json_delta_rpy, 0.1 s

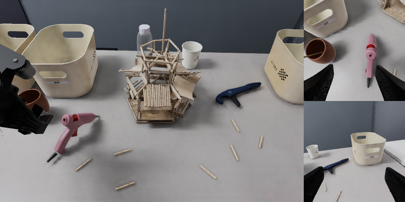R 178 -338 199, 97 -22 -10, -23 -97 -6, 100. L 261 248 149, 60 -10 -79, -40 -89 -19, 66. Camera -18 -2 463, 71 0 -71, 2 -100 1

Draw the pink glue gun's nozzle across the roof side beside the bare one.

{"left": {"position": {"x": 3.0, "y": -5.4, "z": -4.1}, "rotation": {"roll": -0.4, "pitch": 1.4, "yaw": -0.6}, "grip": 0.65}}
